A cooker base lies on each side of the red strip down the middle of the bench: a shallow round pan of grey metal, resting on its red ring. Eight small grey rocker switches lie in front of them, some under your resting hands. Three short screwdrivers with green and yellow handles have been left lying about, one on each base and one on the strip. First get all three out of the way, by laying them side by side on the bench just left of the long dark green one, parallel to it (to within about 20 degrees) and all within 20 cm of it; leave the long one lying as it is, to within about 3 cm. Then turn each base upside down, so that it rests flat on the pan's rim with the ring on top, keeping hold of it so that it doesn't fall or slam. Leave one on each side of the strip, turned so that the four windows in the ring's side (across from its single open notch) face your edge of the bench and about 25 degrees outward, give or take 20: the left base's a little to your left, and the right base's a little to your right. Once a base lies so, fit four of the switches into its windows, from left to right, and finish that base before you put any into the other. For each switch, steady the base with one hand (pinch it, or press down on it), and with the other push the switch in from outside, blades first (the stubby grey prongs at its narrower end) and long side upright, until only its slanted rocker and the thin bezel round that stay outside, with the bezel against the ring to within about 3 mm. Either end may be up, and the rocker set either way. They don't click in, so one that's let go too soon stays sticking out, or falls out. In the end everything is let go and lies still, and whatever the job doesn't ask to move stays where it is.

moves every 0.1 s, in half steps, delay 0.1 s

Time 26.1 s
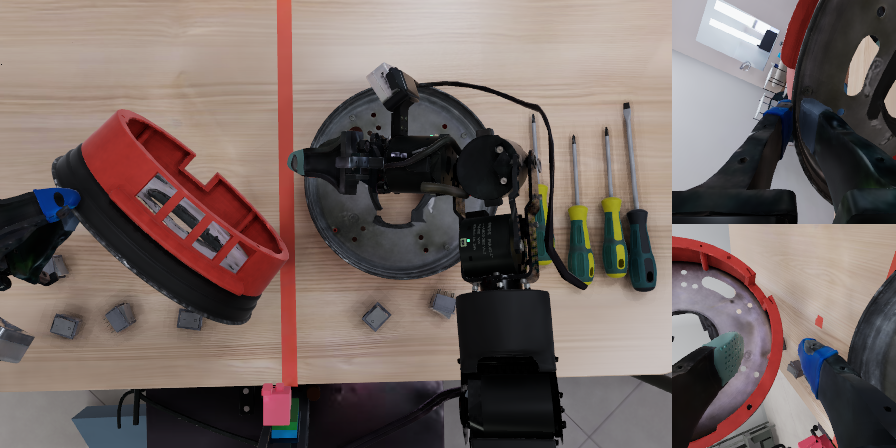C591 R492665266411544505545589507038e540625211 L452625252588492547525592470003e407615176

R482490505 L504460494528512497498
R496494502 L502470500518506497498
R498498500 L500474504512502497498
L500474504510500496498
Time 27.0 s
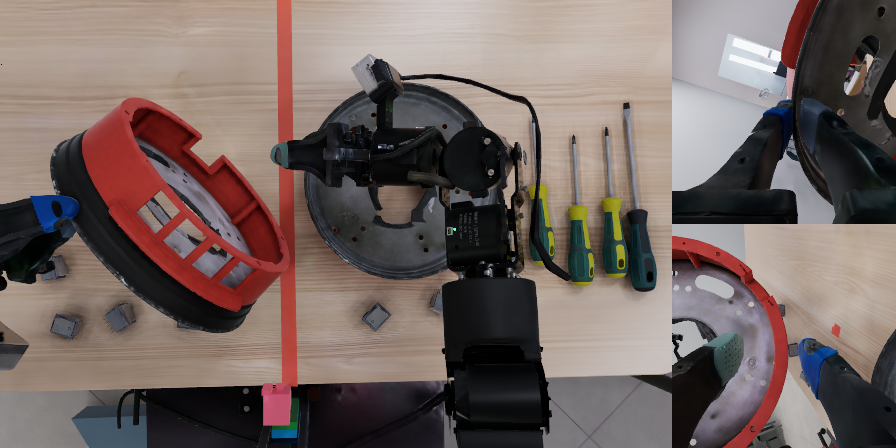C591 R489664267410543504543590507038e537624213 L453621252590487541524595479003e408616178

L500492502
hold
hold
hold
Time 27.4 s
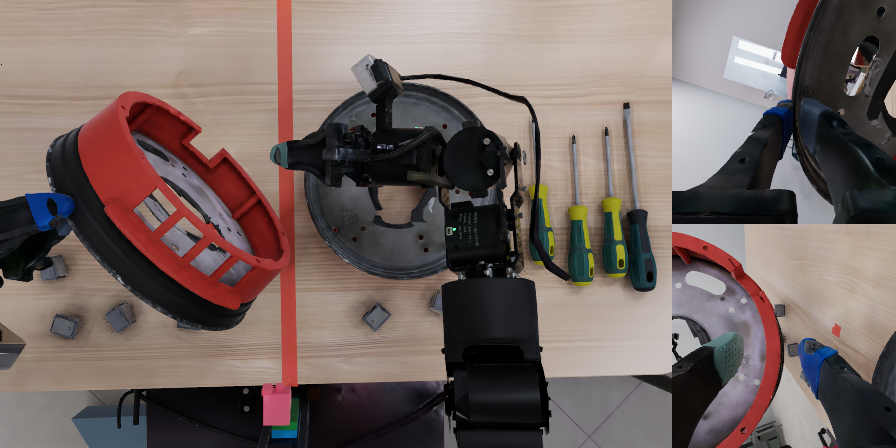C591 R489664267410542504543590507038e537624213 L453620252590486541524595480003e408616178

hold
R490504492500498502500
R481510485498494504500
R467520470496492506500
R458526460494492506500
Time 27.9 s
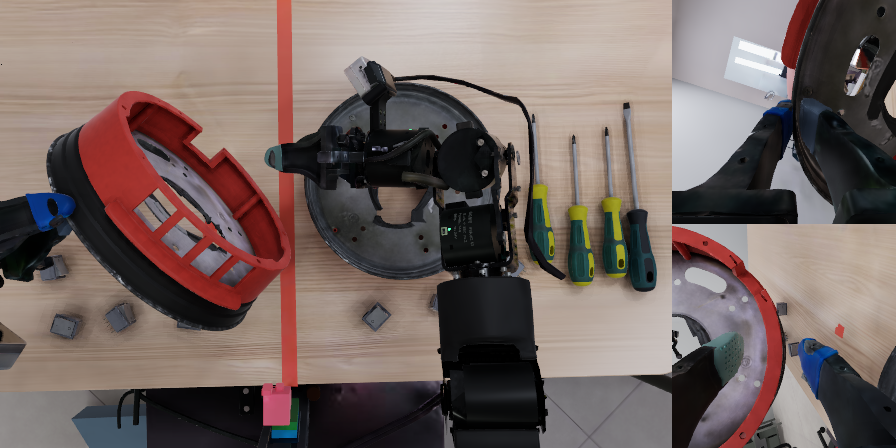C591 R486665265409541501541591508038e536625212 L453620252590485540524595480003e408616178

R460522460496496504500
R468518466
R481514477
R487512481
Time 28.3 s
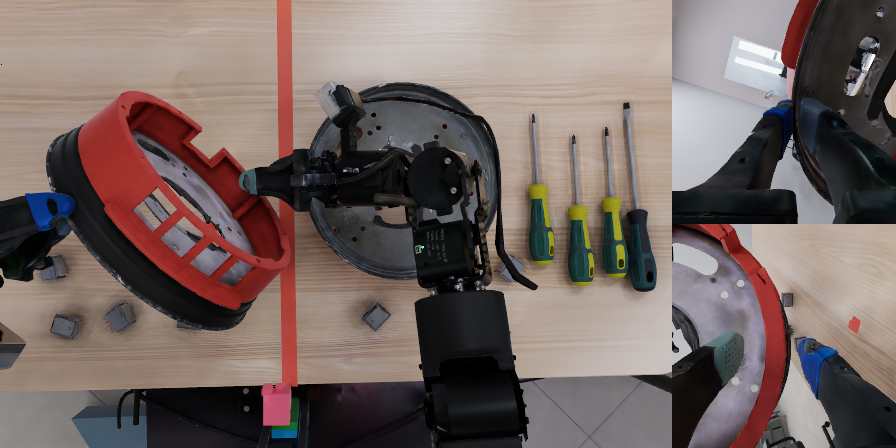C591 R480667259408538498538592508038e533628209 L453620252590485541524595480003e408616178

R494508490498500500462
R498506494498500500462
R500506498498500498477
R498500500500500500488
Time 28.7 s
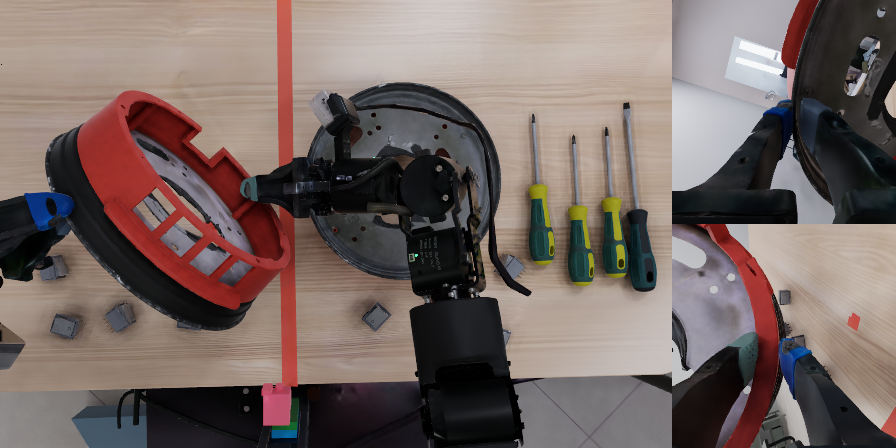C591 R480668258408540498539592508013e533629208 L453620252590485540525595480003e408616178

R498502498500500502488
R498502498500500502488
hold
hold
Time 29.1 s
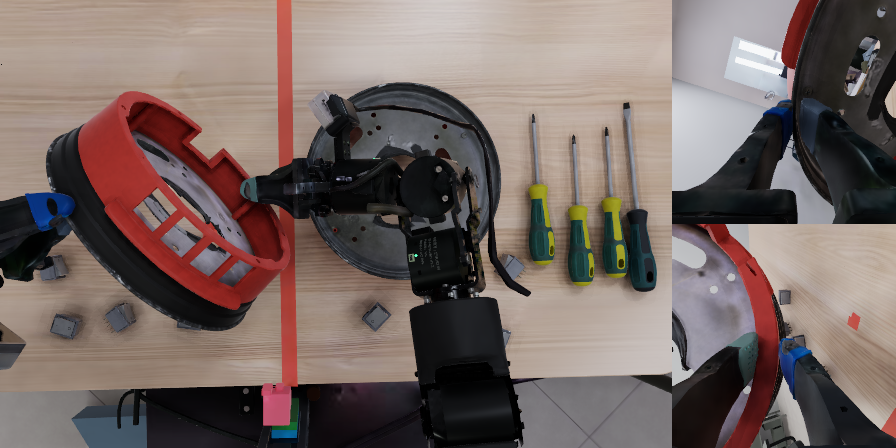C591 R479669258408539498539592507013e533629208 L453620252590485540524595480003e408616178

hold
L500500500500498502532
L500500500500498502532
L500506498498500504523
R498494504 L498514498
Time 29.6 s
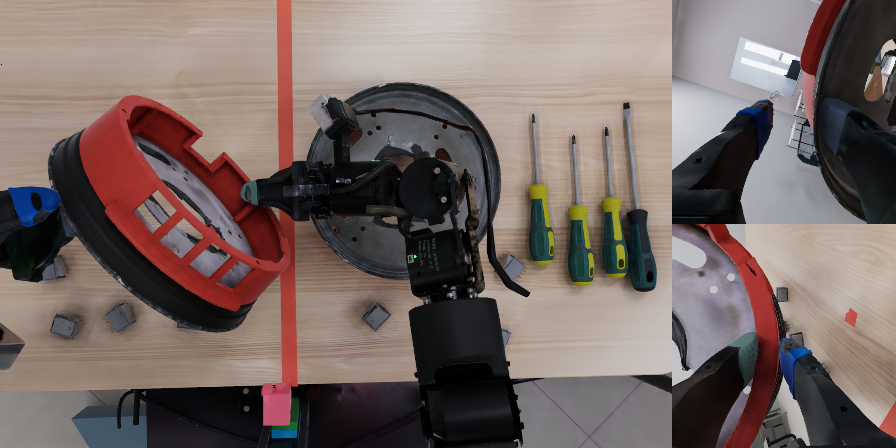C591 R480670257409540497540591506013e533629208 L453618252590483541526595482034e408616178

R498492506 L498514498
R498492504 L500508498
R500492504 L500508500
R500492504 L500506498
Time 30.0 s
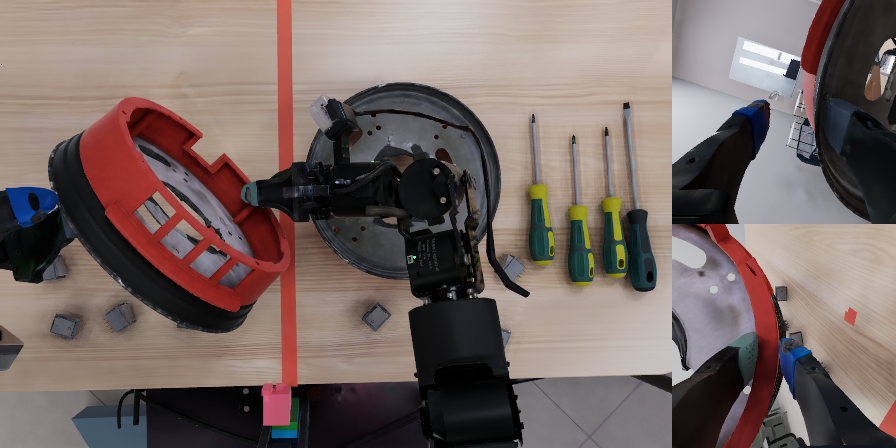C591 R479670257408540497540592507013e533629208 L453619252590484541525595482034e408615178

R500496502
L496504496
L492502494
R502502504502500494490 L475508479
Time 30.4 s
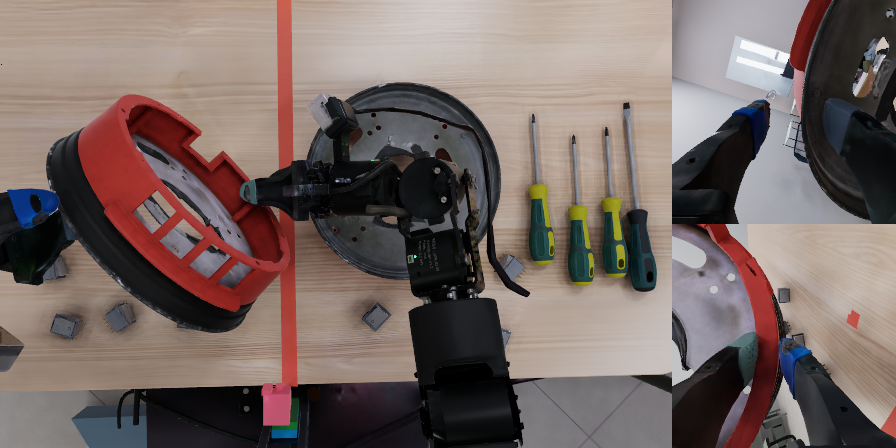C591 R479669257408539498539592507013e533629208 L453620251590486541524595480034e407614176

R504506506506500490490 L460512464498498498500
R507514512515500481490 L442522451480484497500
R511520519521502473490 L433528441464472496500
R515524521528504465490 L433534429446464495500
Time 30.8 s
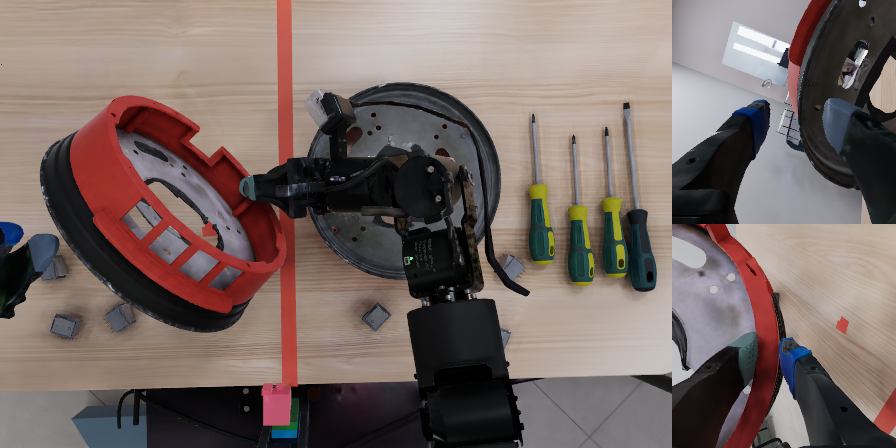C591 R480671260413549502549586515013e534630207 L442623242585488551529591472034e404607168

R515524523534504460490 L433540427434456493500
R513522521534502458490 L441550435418446490500
R509518518534502460490 L441558435402434487500e551478350
R505514516536502460490 L452566448394426491500e561484359
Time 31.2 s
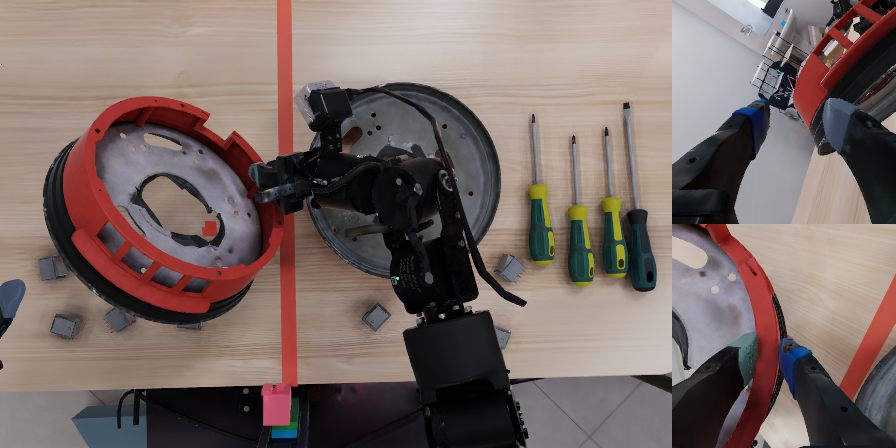C591 R483675265430570517571563531013e535631204 L434629235571504571543576452034e404597155

R503512514536502460490 L470566461396428493500
R498510510534502460490 L501560468414444494500
R494508510536502460490e504502494 L521558479430456491500
R484502507536500462490e500502498 L518576467434456491500e517530487
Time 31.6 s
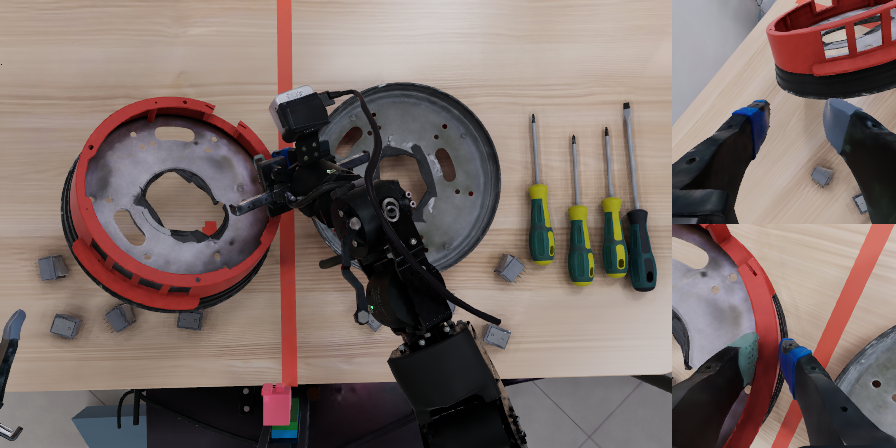C591 R484677268453580537586532539013e535633202 L430644230536553577573535441034e411596140

R484502505538498460490 L512592455436454491500e516542495
R486504507536502462490 L514594451440452489500
R476508503532500467490 L512594451442454491500
R474514499523498479490 L514570463456470492500
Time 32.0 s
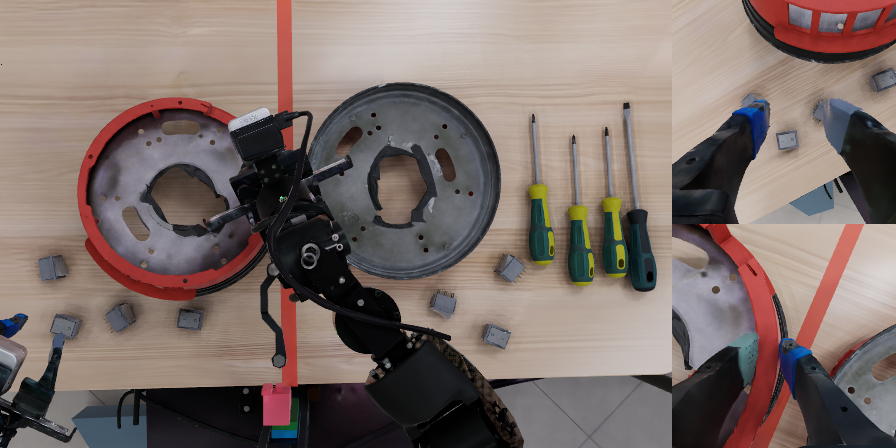C591 R482679269475580554590499543013e533633201 L431663219517582554591507460034e411601142

R482520501517498485490 L509548476470480495500
R494518504512500491490e492496508 L498522492486488499500
R496514504508500494490e498496508 L498508498496496500500e504510500
R500500510508498496490 Le506508496
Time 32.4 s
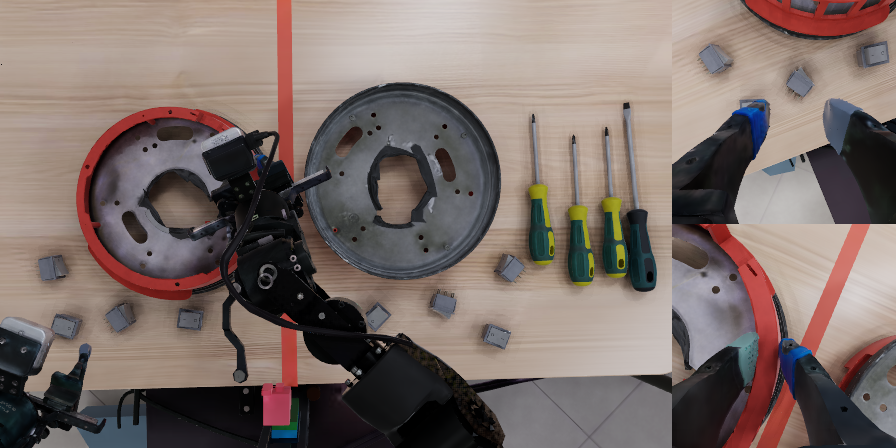C591 R479683267479579557590493543013e530633201 L433669216516588544594500466034e409603146

R505492516508500496490
R501488514508498496490
R501490512508498496490
R502492510508500498490
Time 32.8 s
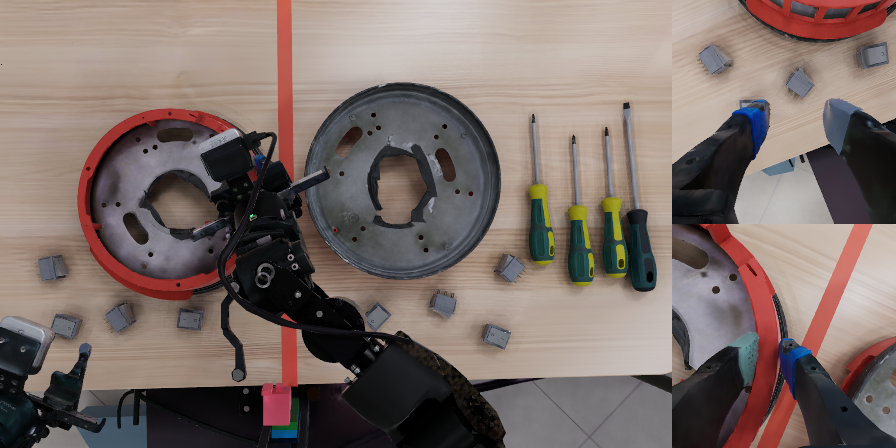C591 R479683268480579558590492543013e530633202 L433669216516588544594500467034e409604145

R502492510508500498490
R502494508
hold
hold
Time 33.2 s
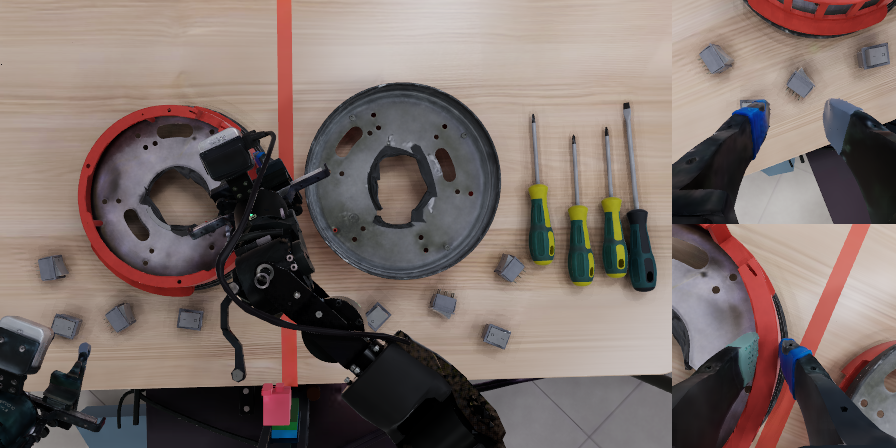C591 R479683269480577560590490543013e530633202 L433669216516588544594500467034e410604145

hold
hold
hold
R498506500 L498504500496508508508
R494512502498500502490 L496508498491518514508
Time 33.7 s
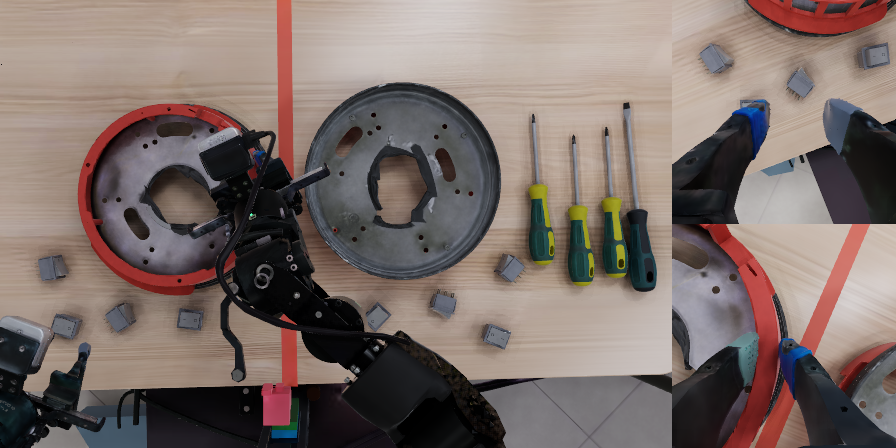C591 R479682269480577561590489543013e530633202 L433670216515589543594501466037e408603148

R494520500 L490516500485538527505
R492520500496500504490 L484522497478554539500
R494516498 L482526499474562545500
R496516496 L482526499474564547500
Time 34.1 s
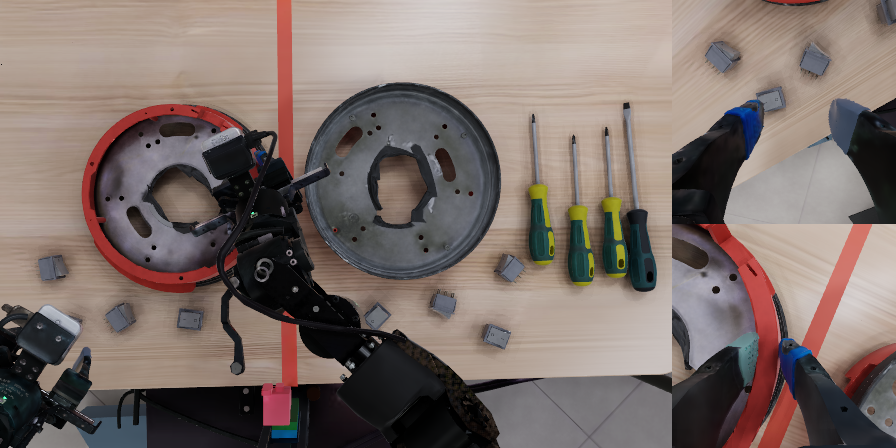C591 R479686269480577560590491542013e528633202 L430674215504596526575514436041e405604158

R498514492 L482526501474566547500
R503516488e508498504 L486526503474564545500
R503516488e510498506 L488526503474564545500
R506512492 L486526501474564545500
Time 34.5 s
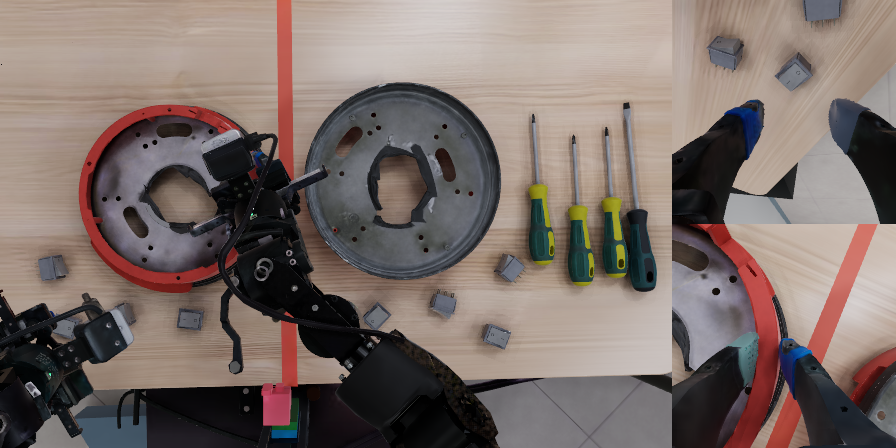C591 R478687269478576561590492542013e528633202 L426679215478597511530518406041e406612167

R508512494 L486528499474560543500
R506512492 L486528497474558541500e512516553
R506512492 L492520498481542531500e499496554
R508512492 L490512500487530523500
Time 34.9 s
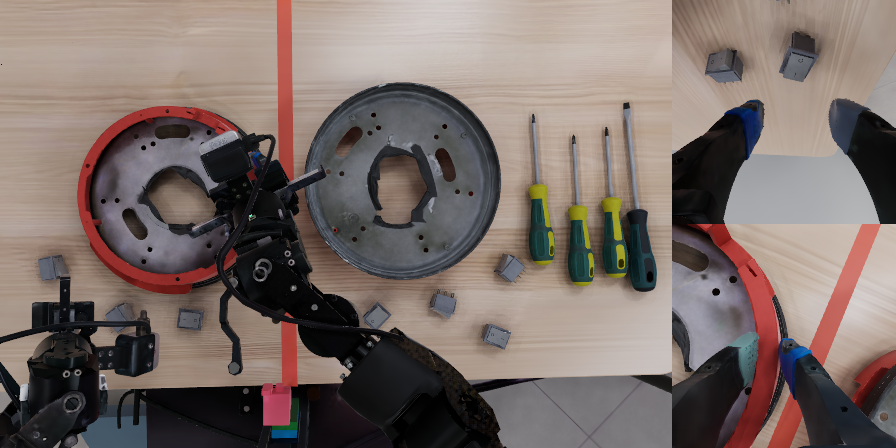C591 R478687269478576561590492543013e529632202 L424685214457590509489504401041e410618175

R506510494 L490504504495514512500
R506510494
R504508494
R504506496
